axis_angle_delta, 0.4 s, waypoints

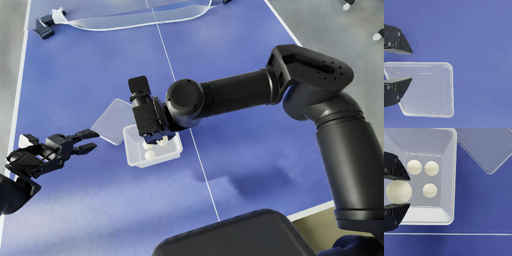R 406 48 155, 17 1 -99, 5 -100 -1, 39. L 519 320 51, 42 -42 -81, 59 -55 59, 40. Camera 148 12 747, 41 -12 -91, -27 -96 0

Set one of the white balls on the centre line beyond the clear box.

right position: 4.3 -2.3 2.0; rotation: 0.17 -0.91 0.37 6.0; gripper: 3.5
left position: -0.5 -0.6 5.6; rotation: 0.61 -0.05 -0.79 2.2; gripper: 4.8
